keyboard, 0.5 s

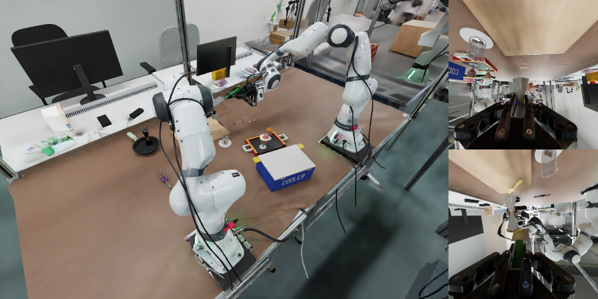R 34 691 1181, -89 1 -45, 45 -7 -89, 20. L -69 786 1157, 83 29 47, -49 1 87, 21. Camera 964, 0 70 72, 100 0 0

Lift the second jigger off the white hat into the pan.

R> f4 i1 j1 x20 L> w1 i1 x21
